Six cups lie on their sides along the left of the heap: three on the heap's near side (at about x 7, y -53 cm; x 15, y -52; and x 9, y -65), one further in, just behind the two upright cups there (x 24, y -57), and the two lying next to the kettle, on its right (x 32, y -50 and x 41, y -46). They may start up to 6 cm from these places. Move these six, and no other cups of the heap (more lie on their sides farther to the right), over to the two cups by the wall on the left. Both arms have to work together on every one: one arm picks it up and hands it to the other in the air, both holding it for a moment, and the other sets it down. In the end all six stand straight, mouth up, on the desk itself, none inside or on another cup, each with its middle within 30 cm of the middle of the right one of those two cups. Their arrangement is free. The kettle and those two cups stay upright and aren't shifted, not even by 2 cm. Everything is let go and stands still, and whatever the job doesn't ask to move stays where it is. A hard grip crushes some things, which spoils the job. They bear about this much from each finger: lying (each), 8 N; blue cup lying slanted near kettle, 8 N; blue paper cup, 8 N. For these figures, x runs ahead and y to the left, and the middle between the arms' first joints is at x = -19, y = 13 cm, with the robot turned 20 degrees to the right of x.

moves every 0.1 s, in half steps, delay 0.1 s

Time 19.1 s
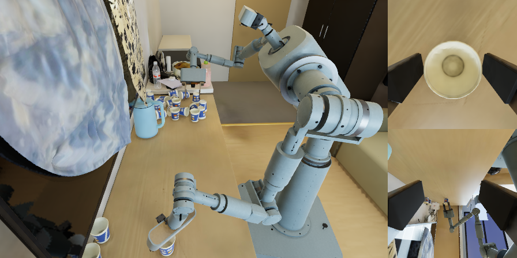C534 R496645543498571430600501498076e577617621 L472688349475593526574501567083e560660355

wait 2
L502480498
L505460495
L505434491
L508418489
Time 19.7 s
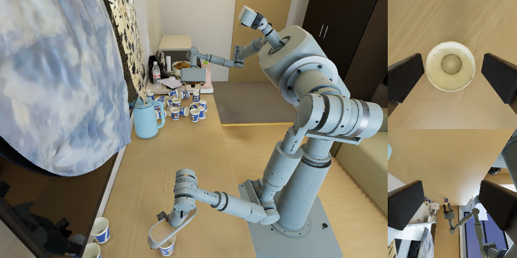C534 R496645543498571430600501498076e577617621 L473683349476593527574500567083e558660355

L501446492e464490503
L495484497e485496508
hold
hold
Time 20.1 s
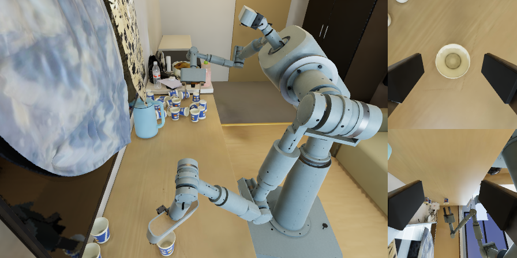C534 R496645543498571430600501498076e577617620 L473674347475593526574501567083e553658355

hold
R488506504502504498500e493500497
R459524512505514491500e476500489
R425546523510528482500e457498480
R396564533517542475500e437494471
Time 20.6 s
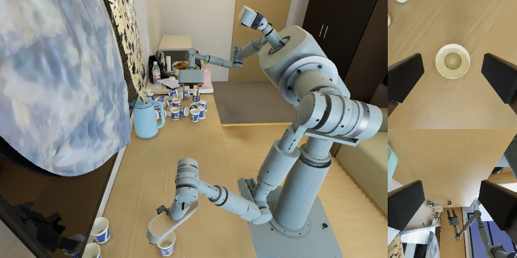C534 R490650545496573432599495490076e573617619 L473674347475593526574501567083e553658355

R381580541522550471500e422486463
R378588552528552470500e411476458
R382588564534554471500e406466453
R392578576541554474500e408456451
